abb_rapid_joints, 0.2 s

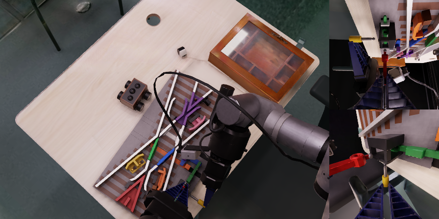R joints -30 -52 41 -77 -103 88 -108, 187 -193 53, -45 61 -65, 27 -61 -75, 12. L joints -19 22 -62 -120 7 51 -104, 244 -154 122, 36 -69 -63, 89 46 0, 6. Camera 169 -56 1024, 29 -16 -94, -48 -88 0
T_ROB_R: MoveAbsJ [-29.6,-52.3,40.8,-77.2,-103.2,88.2,-108.2], vmax, fine, tool0;
T_ROB_R: g_MoveTo 12.2;
T_ROB_L: MoveAbsJ [-18.8,21.5,-61.7,-119.7,6.6,51.3,-103.8], vmax, fine, tool0;
T_ROB_L: g_MoveTo 6.3;

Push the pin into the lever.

T_ROB_R: g_MoveTo 0.0;
T_ROB_L: MoveAbsJ [-18.8,21.5,-61.8,-118.6,6.8,50.4,-103.8], vmax, fine, tool0;
T_ROB_L: g_MoveTo 0.0;
